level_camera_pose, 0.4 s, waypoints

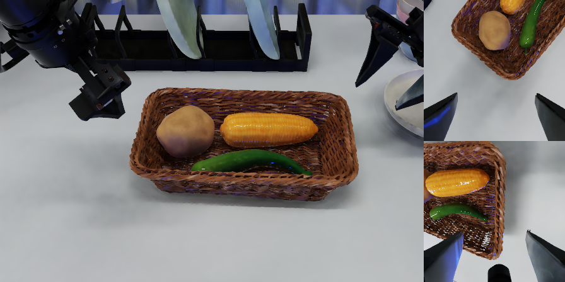R 214 419 637, -52 86 3, 85 52 -7, 60. L -125 364 557, 28 87 41, 58 19 -79, 75. Camera 552, 0 62 79, 100 0 0
R553605409448586503585552493060 L469591389528587541558519421075

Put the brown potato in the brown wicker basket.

done
